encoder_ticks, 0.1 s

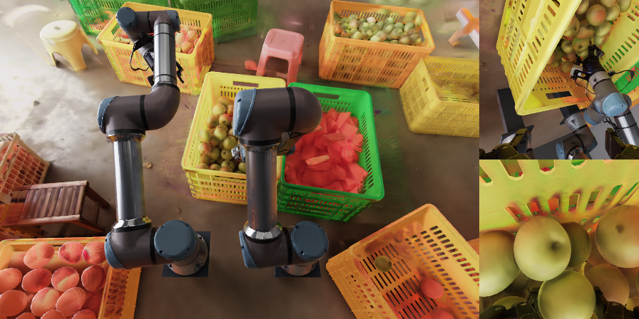R joints 96 -50 121 -158 -103 -64, 474 -80 154, -3 -23 -97, -95 32 -5, 62. L joints 97 -25 15 -24 -118 -167, 627 286 498, -67 -55 -49, 36 -82 44, 87. Camera -187 24 1305, 51 -1 -86, 0 -100 2
3136,1478,3430,249,874,1316,62,3150,1762,2221,1770,704,152,87

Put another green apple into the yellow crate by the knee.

3136,1478,3430,248,874,1315,21,3150,1762,2221,1770,704,152,88
